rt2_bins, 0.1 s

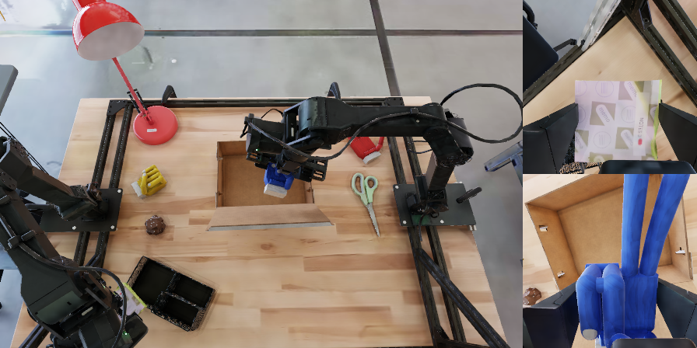R 39 -48 188, 12 18 -98, -22 -95 -21, 60. L -265 315 129, -16 15 -98, 66 75 1, 71. Camera -253 8 834, 40 -2 -92, -2 -100 1

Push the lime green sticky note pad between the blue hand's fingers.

0 128 128 128 124 124 153 191 131 126 130 127 128 132 158
